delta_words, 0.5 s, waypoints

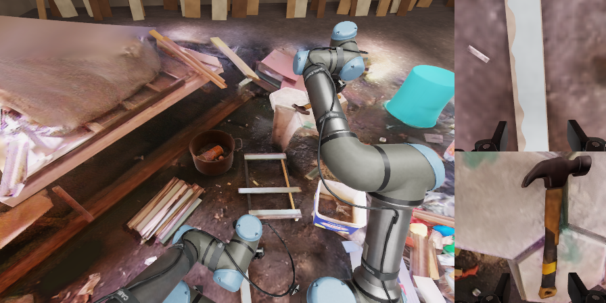R 464 572 866, 21 94 28, -44 -17 88, 60. L 50 908 222, 0 100 -1, 100 0 1, 62. Camera 946, -1 76 65, 100 2 0

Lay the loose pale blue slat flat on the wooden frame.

R right 0 tipaway 0 open 1 L left 5 down 6 near 10 ccw 3 open 1
